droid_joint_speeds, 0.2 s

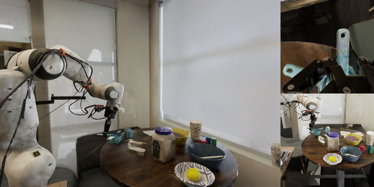R joints 32 -5 6 -125 11 106 48, 331 310 66, -29 1 -96, 22 97 -5, 30. Camera 154 -576 390, 44 90 -6, 90 -44 0

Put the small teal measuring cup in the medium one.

[0.00, -0.01, 0.00, 0.02, 0.00, -0.03, 0.00, 0.55]
